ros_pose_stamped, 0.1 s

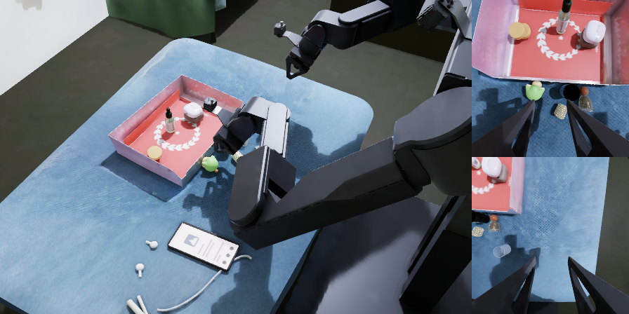R 409 -245 149, 35 1 -94, 1 -100 -1, 51. L 482 39 80, 52 -4 -85, 0 -100 4, 51. Camera 75 741 928, 31 -59 -74, -88 -47 0
right_pose: {position: {x: 0.4095, y: -0.2452, z: 0.1488}, orientation: {x: -0.984, y: -0.003, z: -0.179, w: 0.005}}
right_gripper: {position: 0.0507}
left_pose: {position: {x: 0.4822, y: 0.0386, z: 0.0800}, orientation: {x: 0.962, y: 0.005, z: 0.272, w: 0.020}}
left_gripper: {position: 0.0512}

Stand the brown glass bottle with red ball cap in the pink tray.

right_pose: {position: {x: 0.4047, y: -0.2626, z: 0.1482}, orientation: {x: -0.984, y: 0.003, z: -0.175, w: 0.001}}
right_gripper: {position: 0.0504}
left_pose: {position: {x: 0.4579, y: -0.0242, z: 0.0816}, orientation: {x: 0.979, y: 0.014, z: 0.204, w: 0.001}}
left_gripper: {position: 0.0507}
